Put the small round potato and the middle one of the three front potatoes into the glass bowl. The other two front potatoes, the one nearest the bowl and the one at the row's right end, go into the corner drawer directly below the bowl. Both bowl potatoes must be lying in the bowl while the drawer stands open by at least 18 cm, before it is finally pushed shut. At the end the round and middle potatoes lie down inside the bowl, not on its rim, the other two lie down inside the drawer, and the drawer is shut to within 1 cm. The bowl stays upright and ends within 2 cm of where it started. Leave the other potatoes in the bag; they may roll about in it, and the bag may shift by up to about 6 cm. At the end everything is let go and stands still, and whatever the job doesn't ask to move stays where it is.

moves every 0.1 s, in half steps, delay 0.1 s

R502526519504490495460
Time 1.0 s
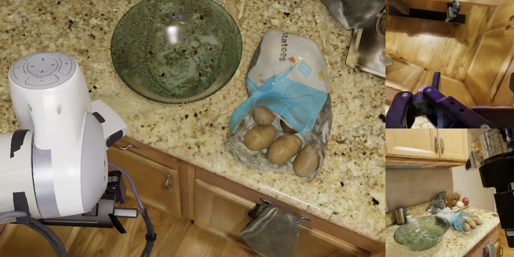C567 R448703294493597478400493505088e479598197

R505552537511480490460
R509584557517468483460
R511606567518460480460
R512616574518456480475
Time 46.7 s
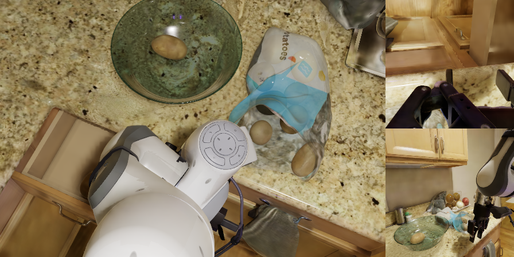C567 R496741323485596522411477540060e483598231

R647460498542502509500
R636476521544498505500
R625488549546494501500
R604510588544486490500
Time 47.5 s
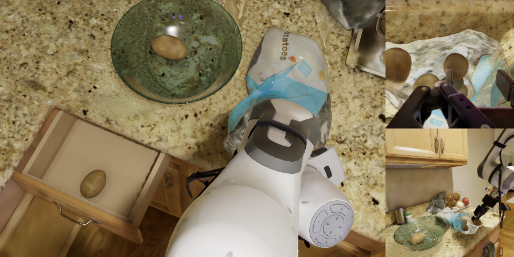C567 R530736333487580558407469521060e492600236

R522546557509494491500
R513528535504498495500
R507512523506500496500
R505506518
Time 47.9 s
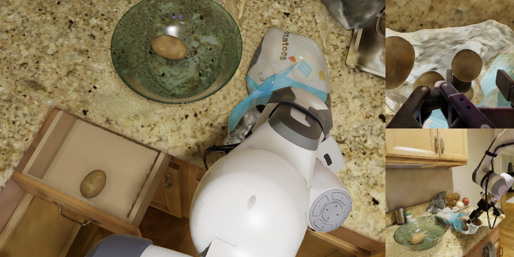C567 R533742340488579560406472517060e496604246

R504506515
R504510511
R503512508
R505512504
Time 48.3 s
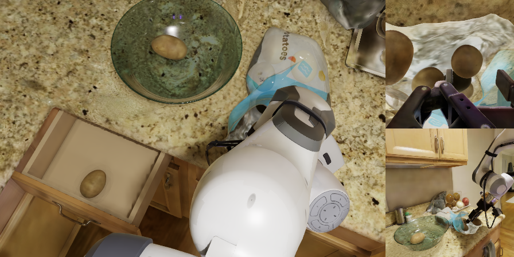C567 R533741342489578562405473517060e496604246

R504508502
R504504500
hold
hold
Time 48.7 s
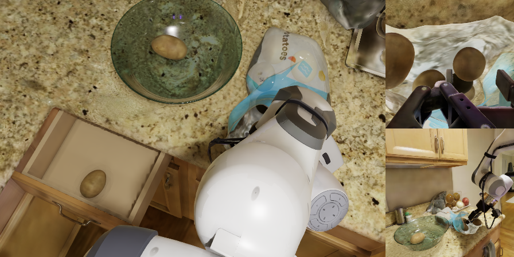C567 R534743342489578562405473517060e497605248

R498496499
R498496499
R498496499
R498496499
R498496499
R498496499
R498496499
R498496499
R498496499
R498496499
R498496499
R499496497
R498512508500504500500
R496528518500508500500
R495542529
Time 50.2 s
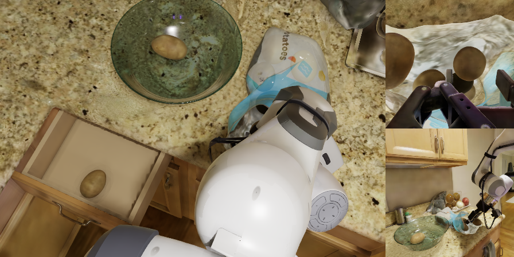C567 R534743343489577563406472518060e497606248

R497556534
R499564535494500499500
R502564534494500499500
R504554524495500497500
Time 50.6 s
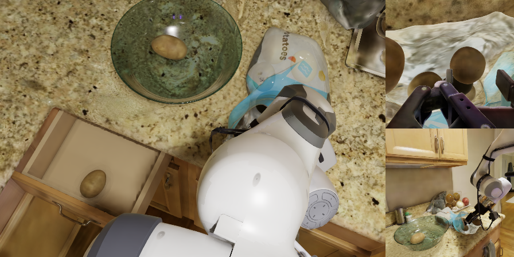C567 R532746346490576564406471519060e498607251

R504540515495500497500
R505530509495500497500
R505522504495500497500
R503518504495500497500
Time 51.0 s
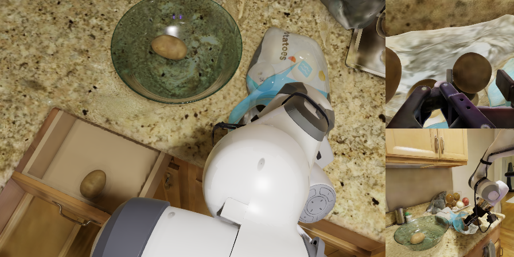C567 R533750348490576564406471519060e500610255

R504520502495500497500
R501518503
R501516503
R504512502
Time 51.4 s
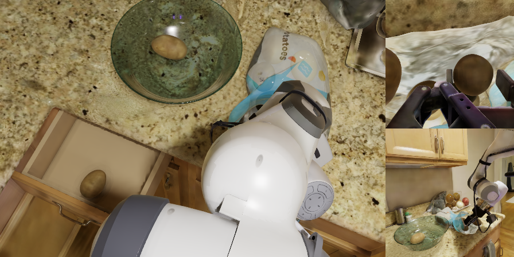C567 R532751349490578562406472520060e500611256

R504504500
R505500498
R503496499
R501494498
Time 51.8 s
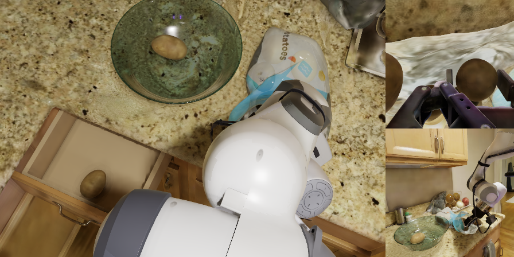C567 R533753349491578562406473520060e500612258

R496494498
R496496498
R496496498
R496496498
R498496499
R498496499
R499496497
R498496499
R498496499
R498496499
R496496498
R498496499
R496496498500500500460
R496496498500500500460
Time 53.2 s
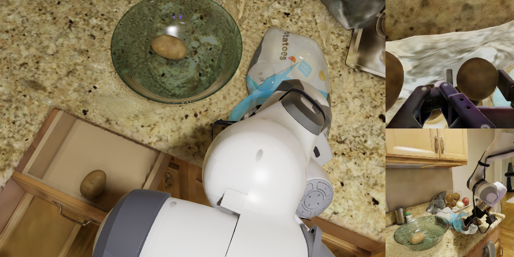C567 R533752349491578562406473520060e500612258

R497498496500500500460
R500500496500500500460
R500500496500500500460
R500498496500500500460
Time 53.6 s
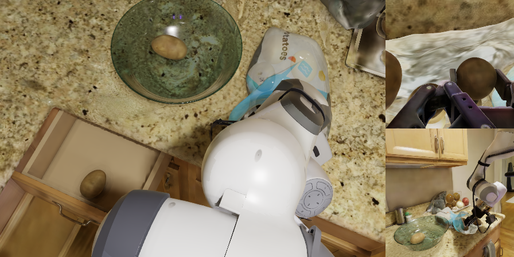C567 R533752349491578562406473520052e500612258

hold
hold
hold
hold
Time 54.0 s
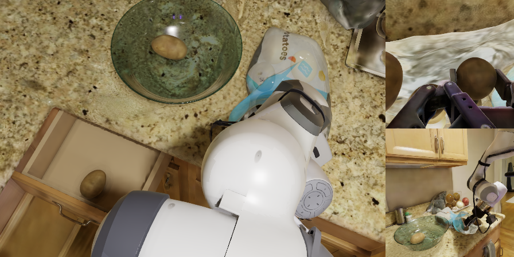C567 R533752349491578562406473520052e500611257

R501480483
R503462466
R497442450498498499490
R491424439498494499490
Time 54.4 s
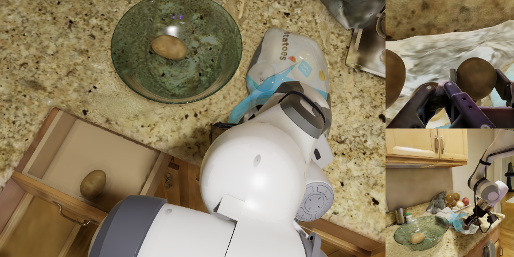C567 R533750347491578562406473520052e499609254

R475404431491484500490
R460388424485476500490
R444378430480470500490
R430372437478466499490
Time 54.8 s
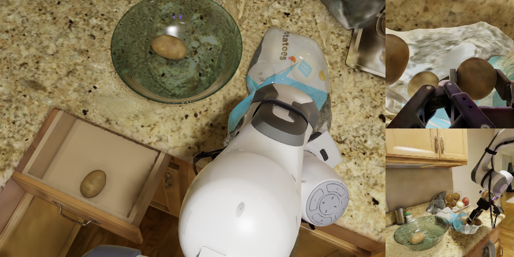C567 R530738338486582555404474514052e493602241

R418388477480476495490
R415406516484490492490
R416438567487502490490
R416464604489508490490
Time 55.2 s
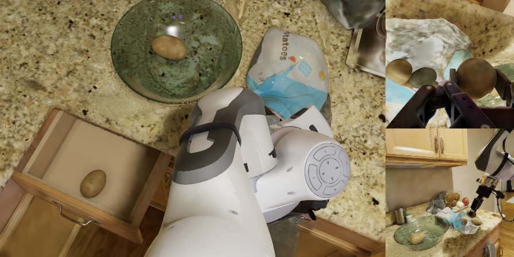C567 R518721334481588544403476506052e485597224

R424484630492512489490
R433492650493512490490
R440514662493514490490
R441534669493516492490
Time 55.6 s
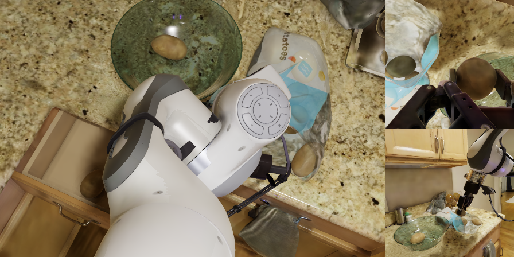C567 R504715347489591539402482513052e483597227

R447566667492520489490
R448590663491524487490
R456616652490526484490
R465632642490526484490
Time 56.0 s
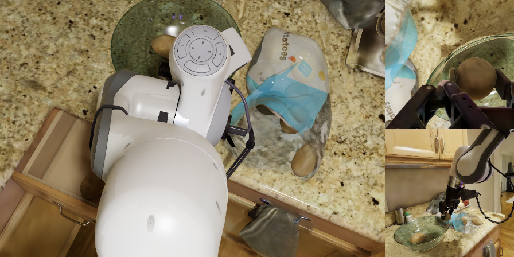C567 R495721364500594534404491525052e486602243

R474630627492522485490
R480624614492518485490
R489604594494512489490
R494588579497506492490
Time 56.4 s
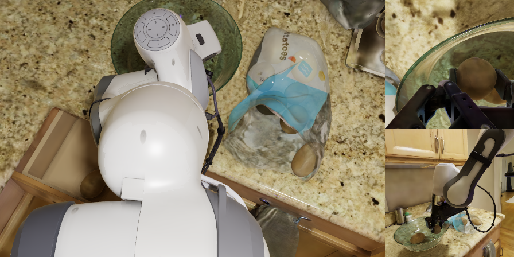C567 R490738377510596528407499537052e484612261

R499570564
R502560552
R502542543
R501530536
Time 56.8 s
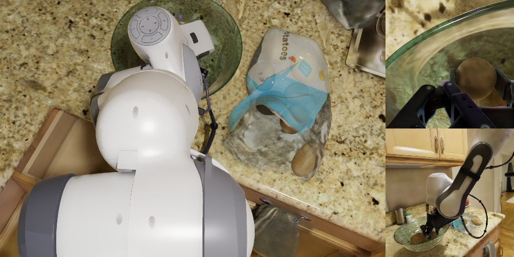C567 R489747382512596526408501540052e482619270

R500522533
R499520530
R500520529
R499520526
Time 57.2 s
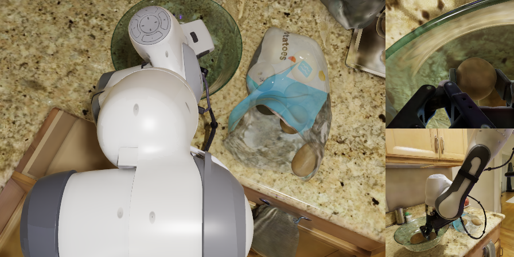C567 R489748383512596526408501540052e482620271

R500520524
R500516520
R500510513
R499502506
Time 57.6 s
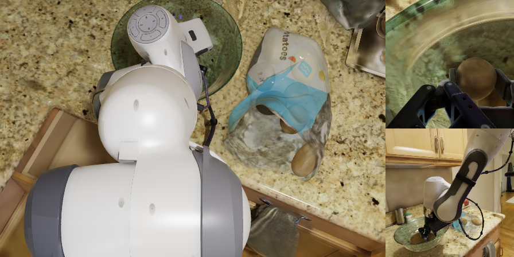C567 R489751386513596527408502539052e482623273

hold
R500498496
R500498496
R500498496
R500498496
R500498496
R500498496
R500498496
R501498494
R501498494
R501498494
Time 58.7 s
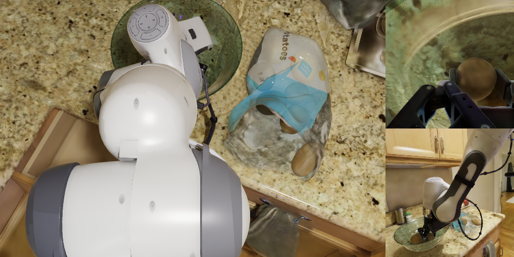C567 R489751387513595527408502539052e482624274

R501498494
R501498494
R501498494
R501498494
R499498497499500502514
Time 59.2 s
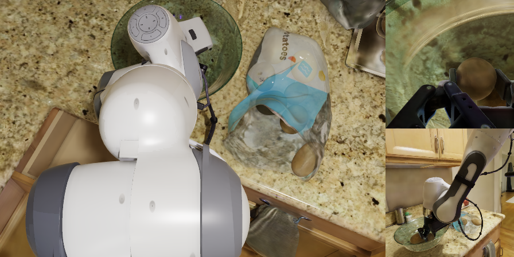C567 R489751387513595527408501539052e482624274

R500500500499500502514
R495464491499500502514
R492430479499500502511
R505392456497506505500
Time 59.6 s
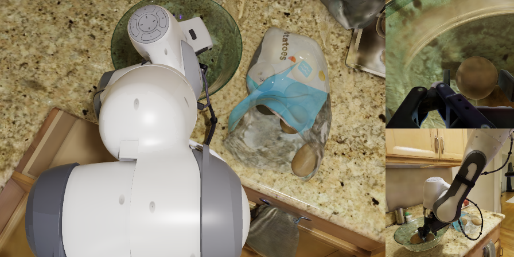C567 R489750387513595528408501539066e482622272

R517368431496514509500
R533362405493522515500
R543366390493526519500
R547392374499530517491
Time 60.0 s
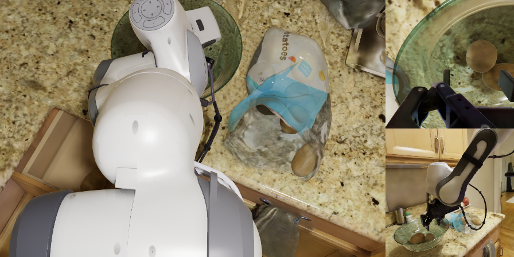C567 R493732380513595527411500546066e483612261

R550418364504532511491
R550456354512538503492
R554482346518542495500
R558500346523542489500
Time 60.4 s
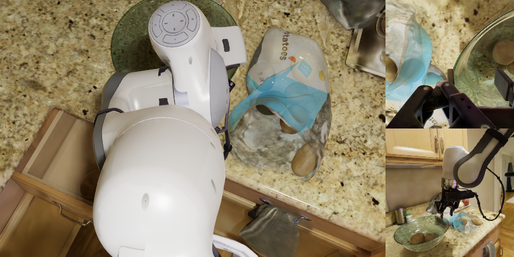C567 R503721362516595527421496561057e485602243

R560508347524542487500
R568512364526542488500
R579514382526544486500
R581516416512530479500
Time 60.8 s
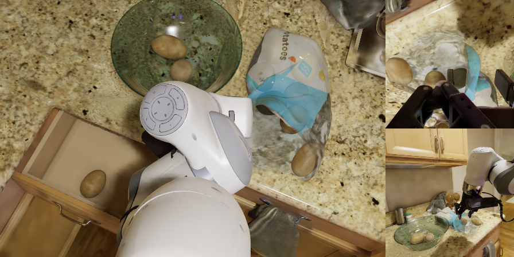C567 R513724339530590532436494577057e486598228

R578518446498516471500
R578522475485502462500
R580524493476496456500
R585536511471494453500
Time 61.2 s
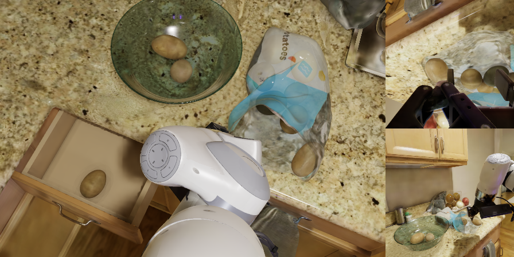C567 R524729326545585528443503582057e487597225

R589548526469492453500
R593558541468492454500
R594566548468492454500
R591566551469492457500
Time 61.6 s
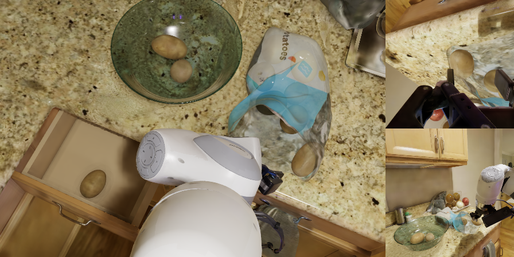C567 R536734323563576518443529577057e488599234

R584564552471492458500
R556546550480494471500
R530530545491496482500
R515512540496498489500
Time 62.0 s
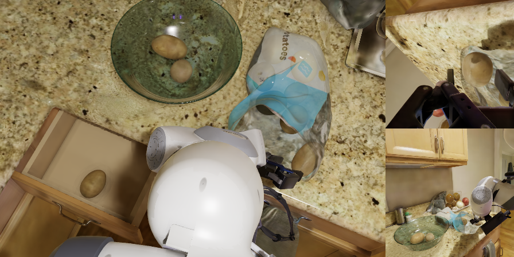C567 R547742325575566510447548570057e491605248

R509498533499498493500
R506494529501498494500
R505494527501498494500
R504498524
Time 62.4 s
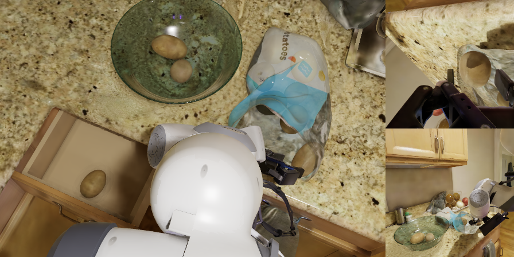C567 R548743327576564511448550569057e491606251

R503504517
R502508510
R503508504
R502504501
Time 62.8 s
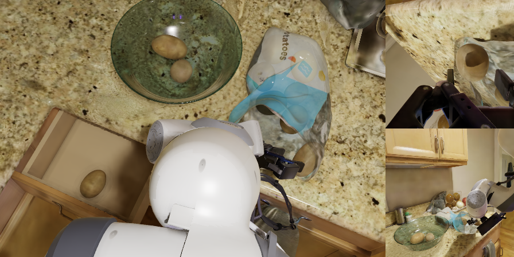C567 R548743330577563511449551569057e491607253

hold
R501496498
R499496497
R500496496
R500496496
R500496496
R500496496
R500496496
R500496496
R500496496
R500496496
R500496496
R500496496
R500496496
R510512498
R522526501
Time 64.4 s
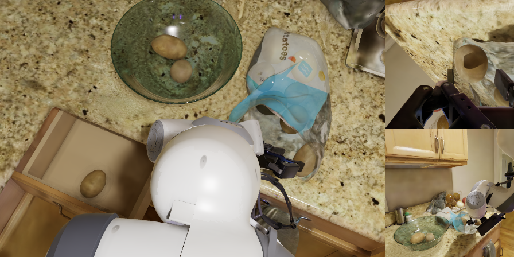C567 R548743330577563511449551569057e491608254

R531536504
R538546504
R534550507
R529550514
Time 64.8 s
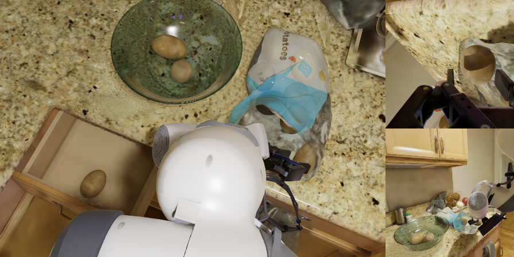C567 R552744329578561512449552569057e492608254

R520542518
R512536521
R507530519
R505528518
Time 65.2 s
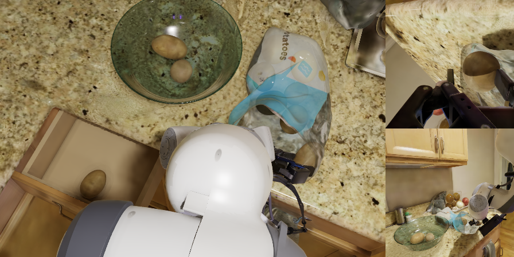C567 R554747329578561511450552569057e494609256

R505526518
R505526518
R507524514
R507520510
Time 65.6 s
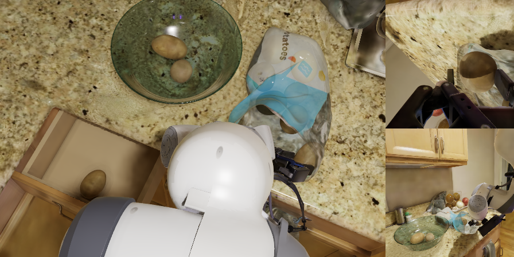C567 R554748330578562511449551569057e494610257

R504512506
R501504503
hold
R497496496
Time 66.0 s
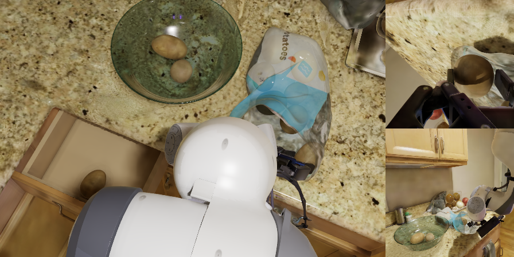C567 R555751331577563511449551569057e495612260

R497496496
R497496496
R497496496
R497496496
R497496496
R497496496
R497496496
R497496496
R497496496
R497496496
R497496496
R497496496
R497496496
R497496496
R499496497
hold
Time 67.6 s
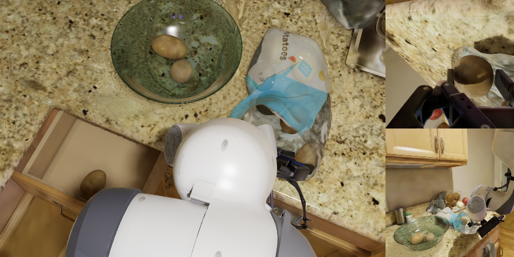C567 R555750331577563511448551569057e495612260

hold
hold
hold
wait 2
R501500503498500499481
